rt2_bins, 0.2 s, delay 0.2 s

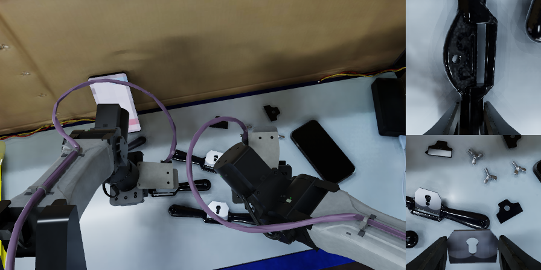R 304 -90 101, 57 -10 -82, -16 -99 1, 43. L 336 143 19, -2 -16 -99, -99 11 0, 20. Camera 112 50 739, 41 -8 -91, -19 -98 0

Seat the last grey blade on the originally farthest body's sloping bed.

0 128 128 128 128 128 128 145 128 127 122 128 128 128 232
